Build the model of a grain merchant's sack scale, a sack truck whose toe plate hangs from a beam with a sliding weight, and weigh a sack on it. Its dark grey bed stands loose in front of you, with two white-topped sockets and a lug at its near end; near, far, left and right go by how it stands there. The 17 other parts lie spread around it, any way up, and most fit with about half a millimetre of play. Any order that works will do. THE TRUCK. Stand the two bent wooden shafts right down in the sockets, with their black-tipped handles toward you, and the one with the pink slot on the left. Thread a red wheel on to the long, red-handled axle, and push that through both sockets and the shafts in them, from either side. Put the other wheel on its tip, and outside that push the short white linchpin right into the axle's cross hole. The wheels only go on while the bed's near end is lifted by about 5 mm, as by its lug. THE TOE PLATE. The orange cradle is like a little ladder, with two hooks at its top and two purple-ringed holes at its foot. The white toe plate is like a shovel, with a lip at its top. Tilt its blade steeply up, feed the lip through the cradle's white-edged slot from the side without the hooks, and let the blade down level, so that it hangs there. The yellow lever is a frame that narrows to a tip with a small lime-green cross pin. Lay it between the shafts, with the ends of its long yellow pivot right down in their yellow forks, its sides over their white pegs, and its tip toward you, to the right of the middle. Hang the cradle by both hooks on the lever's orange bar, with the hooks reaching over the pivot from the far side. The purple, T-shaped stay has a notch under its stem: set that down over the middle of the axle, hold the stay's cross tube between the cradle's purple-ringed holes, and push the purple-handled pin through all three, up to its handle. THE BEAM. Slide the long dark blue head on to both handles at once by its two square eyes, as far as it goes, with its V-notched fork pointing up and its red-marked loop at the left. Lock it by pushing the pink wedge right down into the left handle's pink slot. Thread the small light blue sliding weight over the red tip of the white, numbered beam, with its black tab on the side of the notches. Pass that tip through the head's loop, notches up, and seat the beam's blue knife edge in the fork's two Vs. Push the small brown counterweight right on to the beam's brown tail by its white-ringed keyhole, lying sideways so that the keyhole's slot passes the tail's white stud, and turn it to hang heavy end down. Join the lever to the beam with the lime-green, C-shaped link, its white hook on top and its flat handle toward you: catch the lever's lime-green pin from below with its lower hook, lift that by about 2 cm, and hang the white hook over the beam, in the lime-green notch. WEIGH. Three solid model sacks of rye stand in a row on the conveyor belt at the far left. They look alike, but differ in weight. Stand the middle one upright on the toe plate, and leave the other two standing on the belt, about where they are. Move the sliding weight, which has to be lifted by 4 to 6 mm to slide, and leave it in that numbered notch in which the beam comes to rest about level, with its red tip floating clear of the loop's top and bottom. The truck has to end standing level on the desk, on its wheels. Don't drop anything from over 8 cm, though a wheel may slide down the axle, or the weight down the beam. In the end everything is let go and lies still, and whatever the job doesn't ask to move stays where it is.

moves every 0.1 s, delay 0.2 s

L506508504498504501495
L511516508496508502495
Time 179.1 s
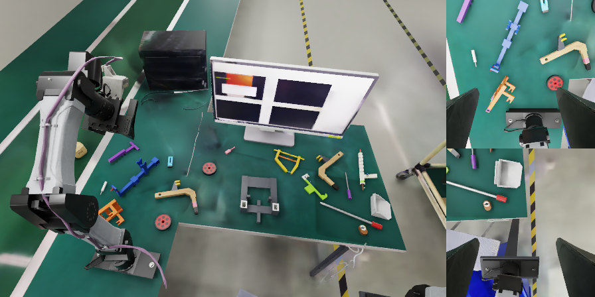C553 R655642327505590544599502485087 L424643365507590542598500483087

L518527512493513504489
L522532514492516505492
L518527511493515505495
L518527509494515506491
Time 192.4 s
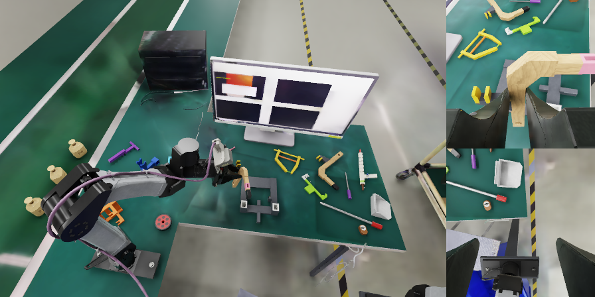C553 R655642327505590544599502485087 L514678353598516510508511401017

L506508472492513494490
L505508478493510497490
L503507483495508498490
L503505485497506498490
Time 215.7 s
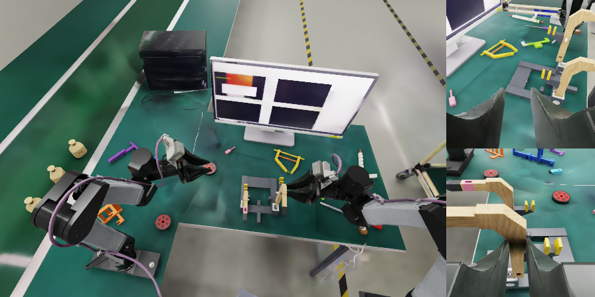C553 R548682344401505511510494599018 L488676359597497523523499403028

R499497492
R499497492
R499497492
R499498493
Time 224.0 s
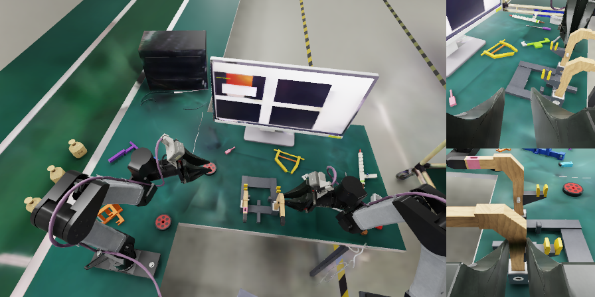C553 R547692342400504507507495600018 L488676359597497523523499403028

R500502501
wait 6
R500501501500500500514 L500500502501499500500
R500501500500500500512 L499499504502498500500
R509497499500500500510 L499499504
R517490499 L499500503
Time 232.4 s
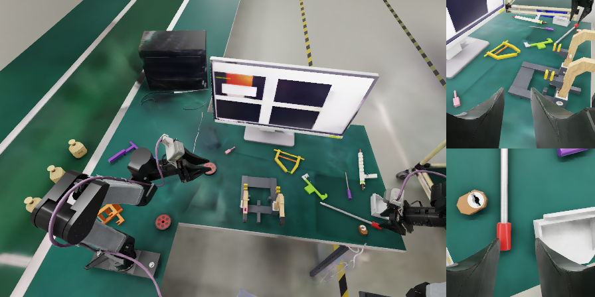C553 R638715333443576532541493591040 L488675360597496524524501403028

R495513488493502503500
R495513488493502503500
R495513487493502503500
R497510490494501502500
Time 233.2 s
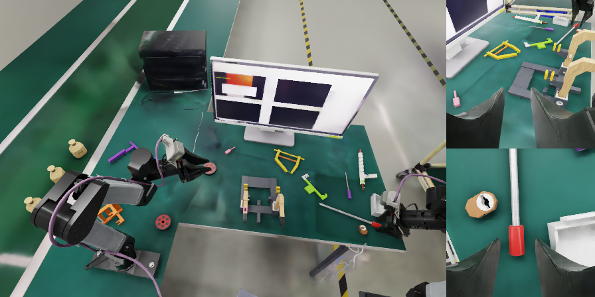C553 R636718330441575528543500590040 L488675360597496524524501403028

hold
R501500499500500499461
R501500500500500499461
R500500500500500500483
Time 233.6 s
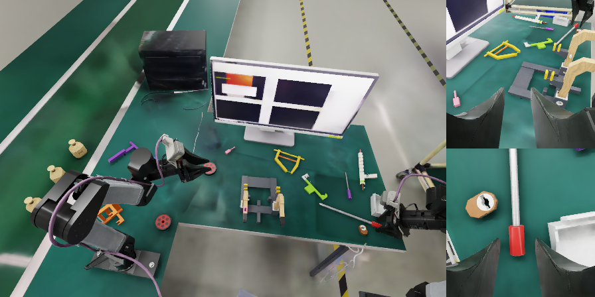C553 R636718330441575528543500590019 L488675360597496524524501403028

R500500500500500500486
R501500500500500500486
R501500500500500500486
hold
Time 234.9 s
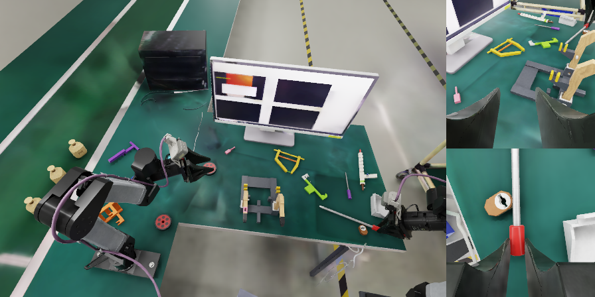C553 R635715326439576523543507590016 L490678362595498530530497405042

R503488509505500499490 L499524533491473502517
R503490509504500499490 L496526531491473503511
R503490510505500499490 L493528529492472504517
R503490510505500499490 L491529527493472505512
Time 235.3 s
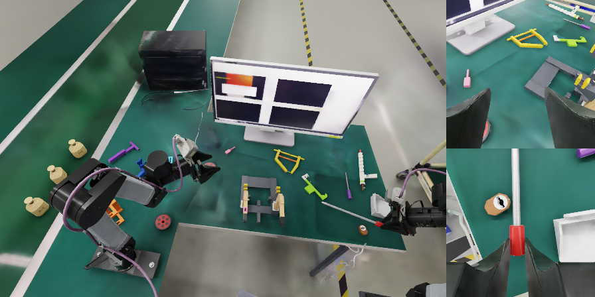C553 R635711328440576525543505590016 L493687370585506552552489416066

R502492507504500499490 L488530523493472506516
R501493505503500499490 L486530521494472507510
R500495503 L483529517495472508505
R500498502 L482528514496474508500
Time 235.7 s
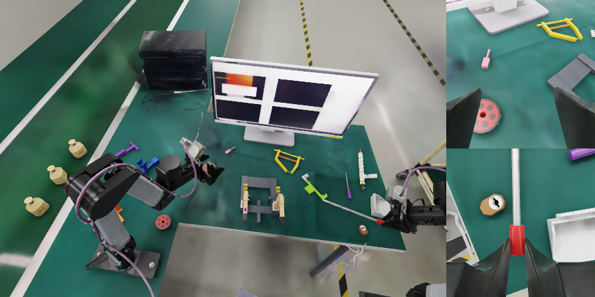C553 R636709329441576527543502590016 L492696375572515568570488429084

L483520511497479506500
L484516508498481505500
L486513505499484505500
L488514503499486505500
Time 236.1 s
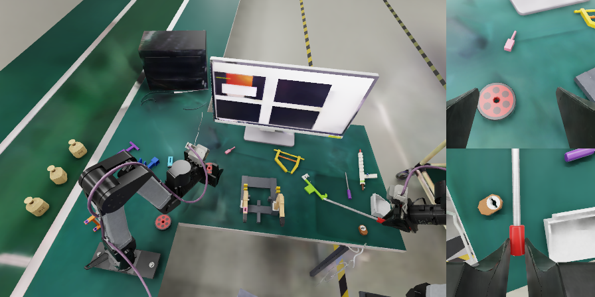C553 R636709330441576528543501590016 L490704378554524581584492446086

L488512502499488504500
L491509502499490503500
L492507501499491502500
L493507500499492503500
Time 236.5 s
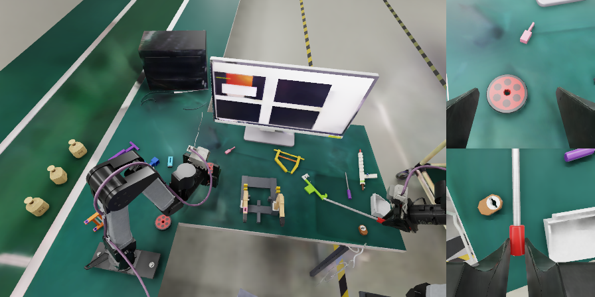C553 R636709330441576528543501590016 L487708379542527587590496458086

L492510499499492503500
L492509498499492503500
L494507499499494502500
L496502499500495501500
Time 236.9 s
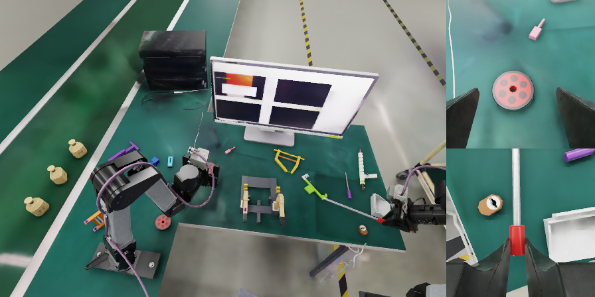C553 R636709330441576528544501590016 L486710379535529589593499463086

L497502499500497501500
L498503498
L498503499
L498503498
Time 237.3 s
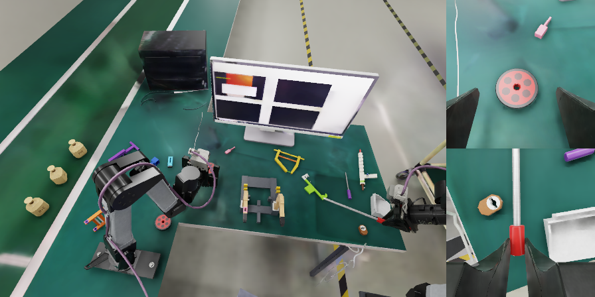C553 R636709330441576528544501590016 L485710379533528590594500466086

L499502499
L499502499
hold
hold
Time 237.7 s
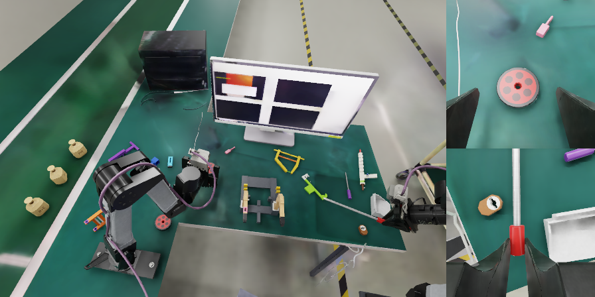C553 R636709330441576528544501590016 L485711379532528590594500467086

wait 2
L501506503
L502511507498500500500
L502514509
L503509511
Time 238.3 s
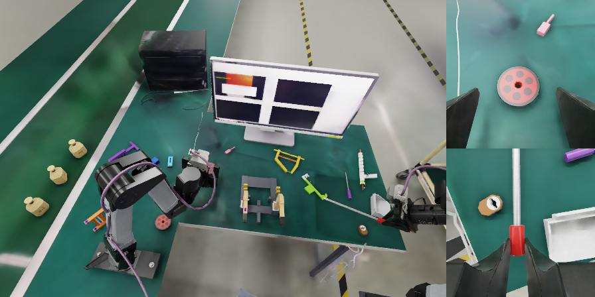C553 R636709330441576528544501590016 L485713379531530590594501467086

L503507509499500499500
L502505509
L502504509
L500505507
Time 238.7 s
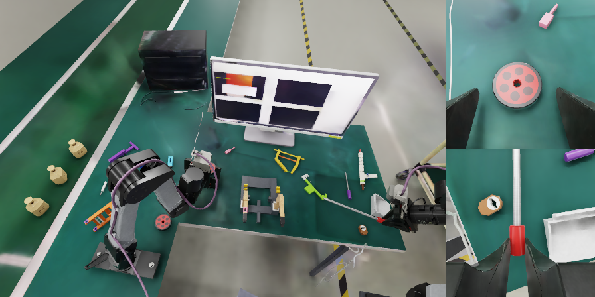C553 R636709330441576528544501590016 L486717381530531590595501468086

L500504507
L501503508
L502503508
L501501506
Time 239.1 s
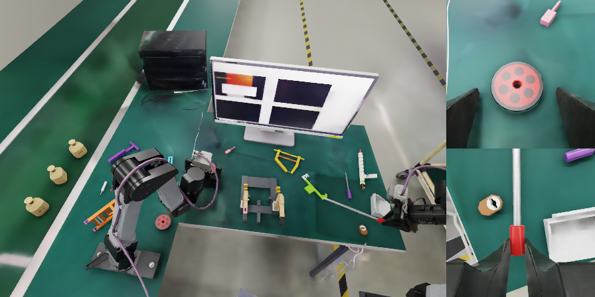C553 R636709330441576528544501590016 L486719382529532590595501469086

L500501504
L500501503
L500501503
L500500503
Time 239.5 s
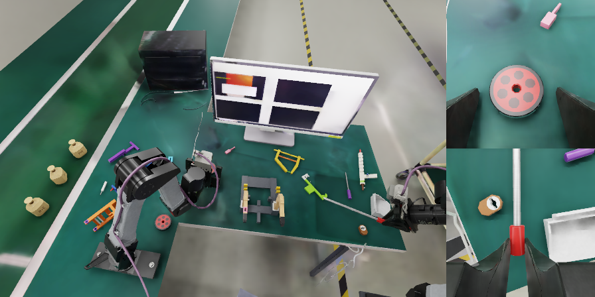C553 R636709330441576528544501590016 L486719383530531590595500469086

L500500503
L500500502
hold
hold
hold
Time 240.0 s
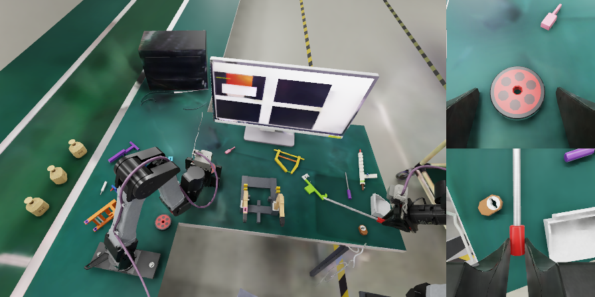C553 R636709330441576528544501590016 L486719383530531590595500468086

hold
L500500500500500500460
L500500500500500500460
L500500500500500500460
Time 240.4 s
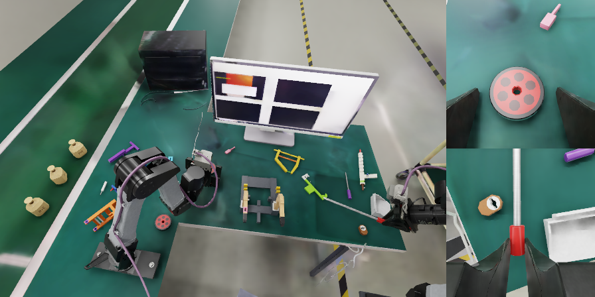C553 R636709330441576528544501590016 L486719383531531590595499468077

L500500500500500500460
L500500500500500500460
L500500500500500500460
hold
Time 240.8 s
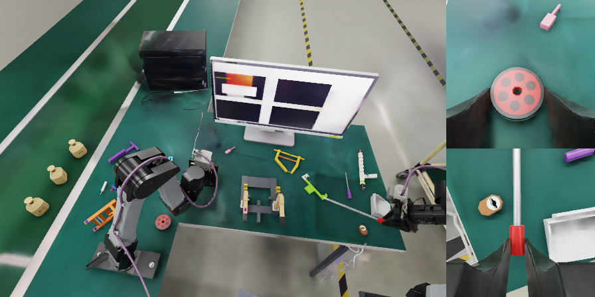C553 R636709330441576528544501590016 L486719383531531590595499468059

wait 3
R492499499503497497490 L500489500
R484497498505495494490 L500478500
R474495497509491490490 L498467497499498494490
R469496494511491488490 L498458497499496487490
R470497504512491488490 L498461496499494480490
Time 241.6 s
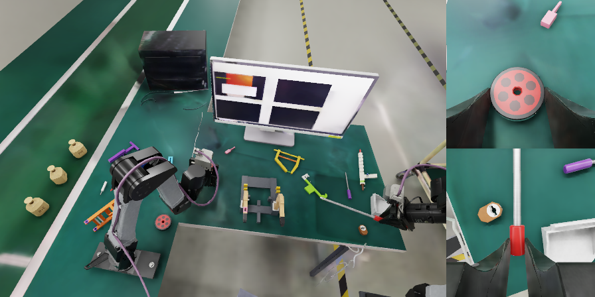C553 R631706332443577529537492593016 L486718382530535589595501468059

R475498513511493489490 L496471494498493477490
R485501513507497491490 L495486492497494482490
R487501516506499493490 L494491491496494483490
R487499523508499493490 L495489492497494483490
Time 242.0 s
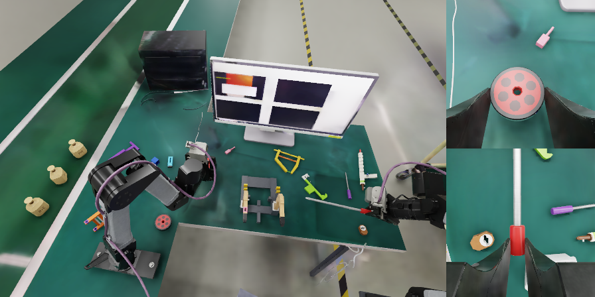C553 R620703337447577535522473594016 L486709382530532590595484474059

R483498529509498494490 L494486492497494482490
R490500522505499495490 L495487494498495486490
R490498525506500496490 L495487494498495486490
R487495530508499496490 L494488493498495485490
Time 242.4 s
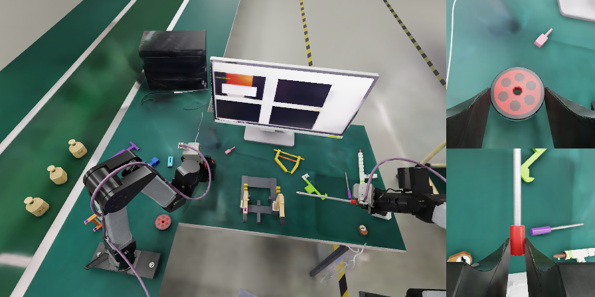C553 R613701345448576540516463591016 L486708380530532590593470480059

R481493536510498496490 L493488493498494483490
R488497526507500496490 L494489494498495486490
R487498525506500497490 L495487494499495486490
R484497529507500497490 L495486494499495485490
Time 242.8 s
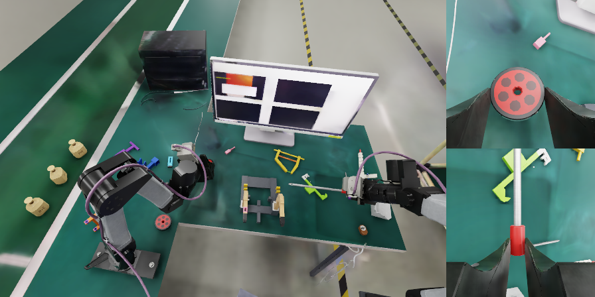C553 R607699355448573545510453588016 L485707379530532590590458486059

R478495535509499498490 L493487493498494483490
R485497526507501498490 L494488494498495486490
R484498524506501498490 L494488494498495486490
R480498526507501498490 L494488493498495485490
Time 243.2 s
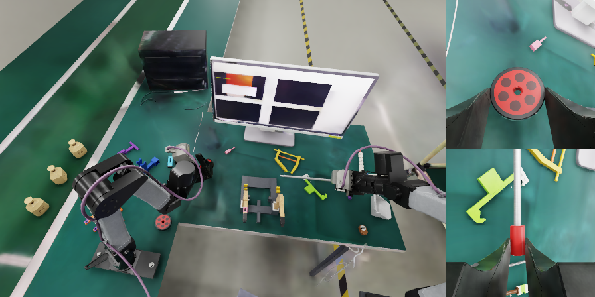C553 R600697364446569549506445584016 L484705378529531590584446491059

R474496531509500499490 L493488492498494483490
R483499523506501499490 L494490493498495486490
R482499522506501499490 L494489494498495486490
R477498524508501499490 L493488495498495485490
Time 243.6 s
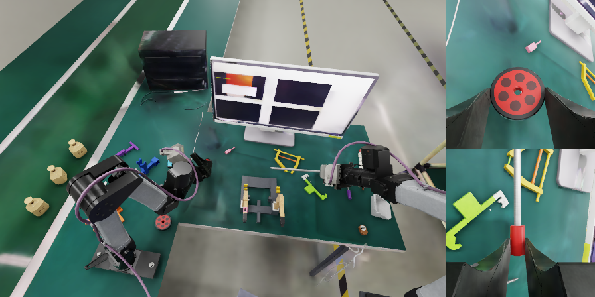C553 R591695372444564552503439579016 L484703377529531590577436497059

R469496527510500500490 L493488494498494484490
R479500519506501499490 L494490495499495487490
R480501518505502500490 L495490495498495486490
R476499521507502501490 L494490495498495485490
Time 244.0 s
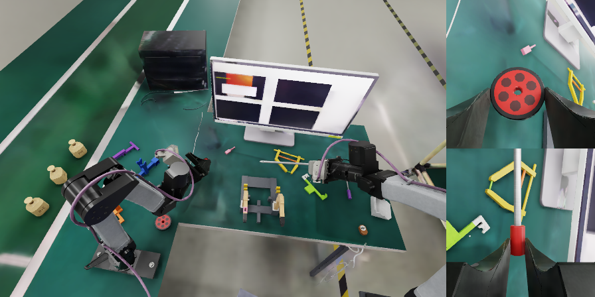C553 R581694378441559555501432573016 L483701376529530591568427503059

R467497523509501502490 L494488496498494483490
R477500516506502500490 L494490496499495487490
R477501515506502501490 L495489497499495486490
R474499517507502502490 L495489498498495485490
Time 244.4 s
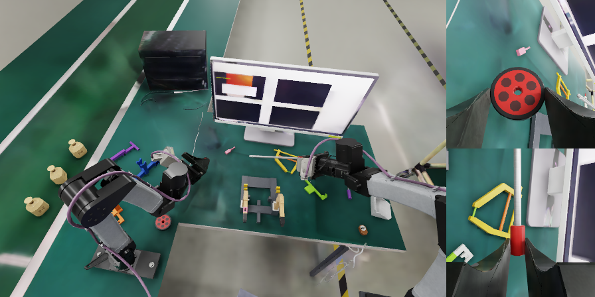C553 R571693383438553558500426568016 L483700376529530591558419508059

R466499518508501503490 L495488499498494483490
R476502512505502501490 L495489498499496487490
R476503510505502502490 L497489500499495486490
R472500512507502503490 L497488502498495485490
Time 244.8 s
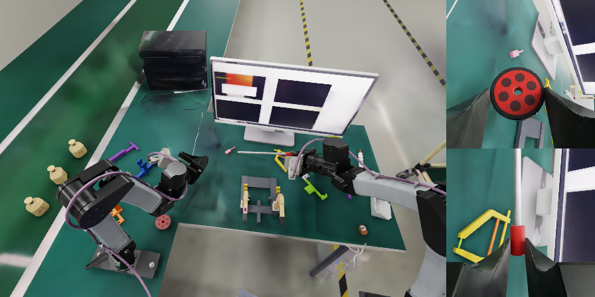C553 R560691387434546560500421561016 L482698377528529592547413514059

R465500512508502504490 L498487504498494483490
R464503508507502504490 L502483512498493479490
R469504507506502503490 L506479518499493477490
R481503507504503502490 L506481518499494481490
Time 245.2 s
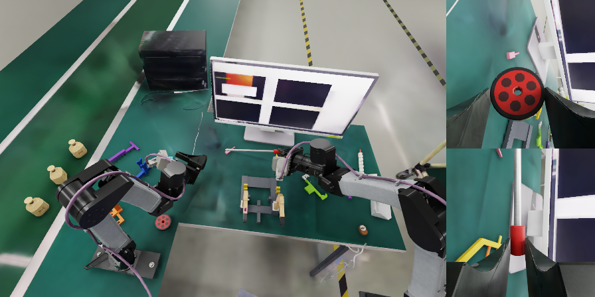C553 R547690389430537561502416554016 L482697378526530592534408520059

R494502508502505501490 L507487516498495483490
R502501509501505501490 L508490516498495484490
R504501509501505501490 L508490516498496485490
R504502508501505500490 L509492511499497488490
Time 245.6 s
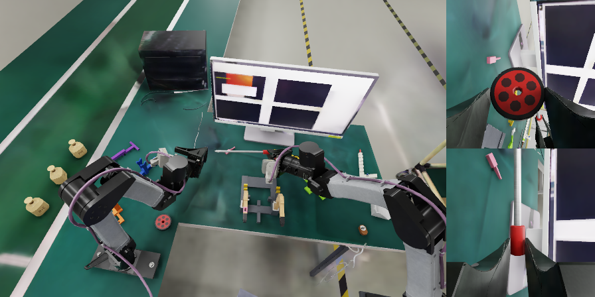C553 R542690389428535560502414552016 L485692384526527593516404523059

R504503508501505500490 L509493506500498492490
R504503508501505500490 L510494503500498495490
R504503506500504500490 L510493503501499496490
R503502503 L512493502501499496490
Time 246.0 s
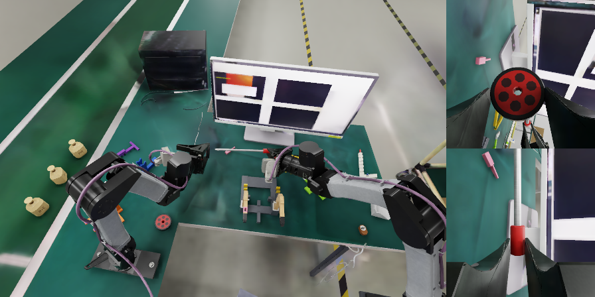C553 R542691390429534562504414551016 L487692387526527593508404526059

R501499502 L511495502501498497490
L509494502501498497490
L505495501501498498490
L502495501
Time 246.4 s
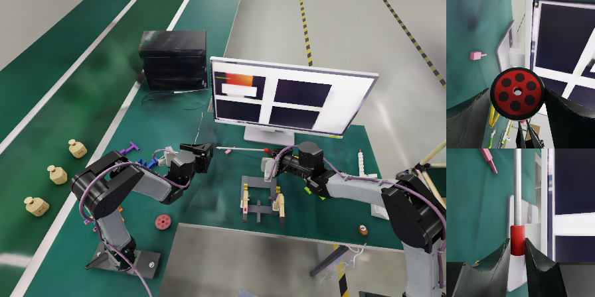C553 R543691391431534564505414551016 L490691387527527592506404526059

L502495501
L502495501
L502495500
L501497500
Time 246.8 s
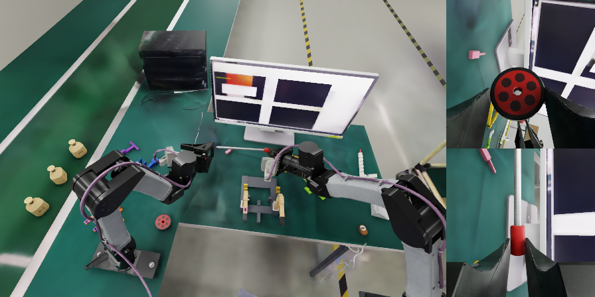C553 R543691391431534564505414551016 L491691388527527593505404526059

L500497500
L500498501
hold
hold
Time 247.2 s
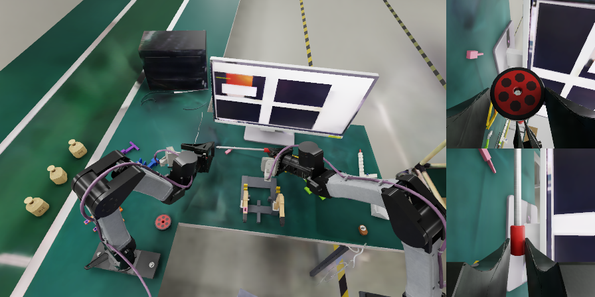C553 R543691391431534564505414551016 L491690388526526593504404526059

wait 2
L501499501500502500490
L501498503501503501490
L502497505501505501490
L503496505501506502490
L502498504501505502490
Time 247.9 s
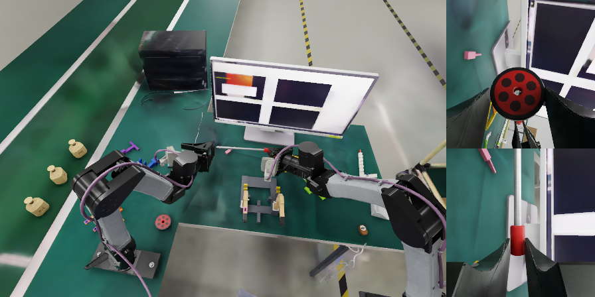C553 R543691391431534564505414551016 L491689388527525593504403525059

L502500502501504502490
L501502501500503502490
L500502501500502502490
hold
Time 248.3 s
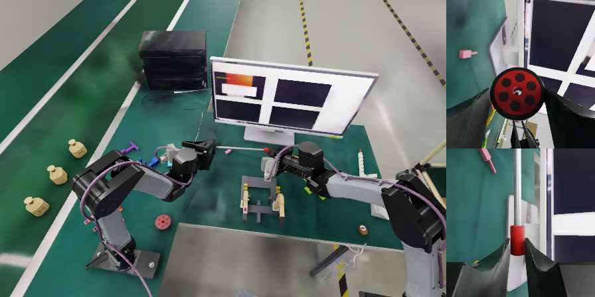C553 R543691391431534564505414551016 L492689389529525592505403525059

L499501501
hold
hold
hold
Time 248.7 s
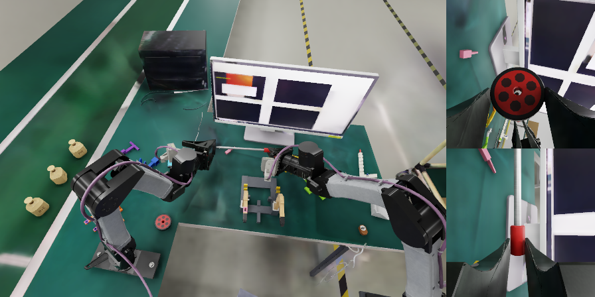C553 R543691391431534564505414551016 L492689389530525592506403524059

hold
hold
L502500500
L504500499500500499490
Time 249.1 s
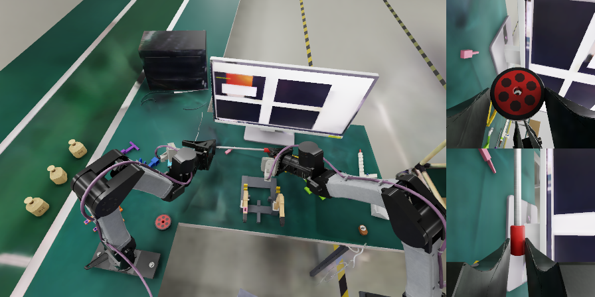C553 R543691391431534564505414551016 L492689389530525592507403524059

L506499499
L506500499
L507499500
L508500499
L509499498500501499490
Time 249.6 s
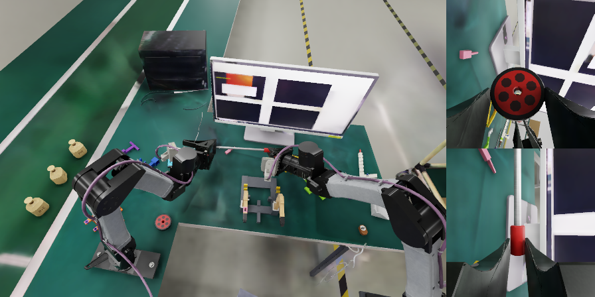C553 R543691391431534564505414551016 L493689390530525592507403524059

L508499498
L506499498
L505499498
L504499498
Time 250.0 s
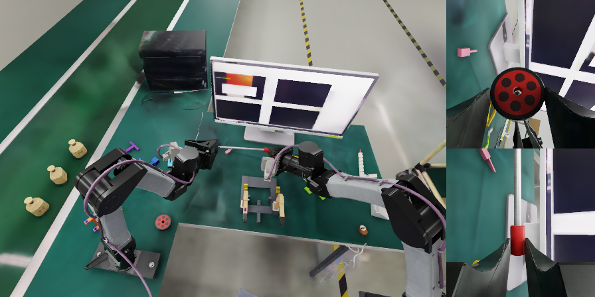C553 R543691391432534565505414551016 L494689390531525592507403524059

L504499498
L504499498
L503499498
hold
hold
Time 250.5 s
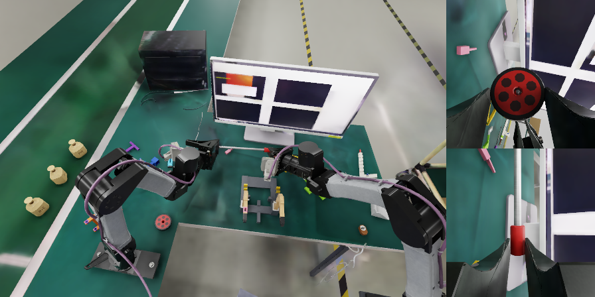C553 R543691391431534564505414551016 L495689389532525591507403524059

hold
hold
hold
L503500500
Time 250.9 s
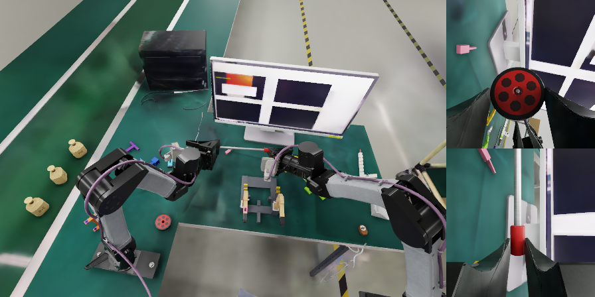C553 R543691391431534564505414551016 L495689389531525592507403524059

L506500500
L509500500
L509500500
L509500500
L508501501501500500490
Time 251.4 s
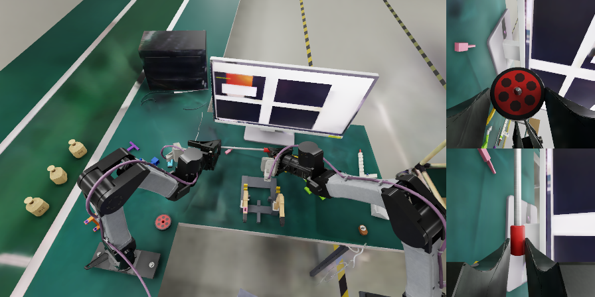C553 R543691391431534564505414551016 L498689389531525592507403524059

L505501501
hold
hold
hold
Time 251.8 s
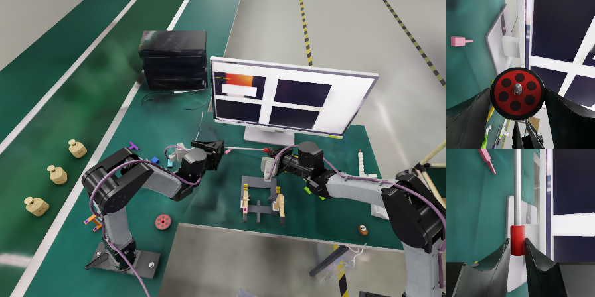C553 R543691391431534564505414551016 L500689389532525592506403524059

L508501500
L518501500
L524501500
L525501501
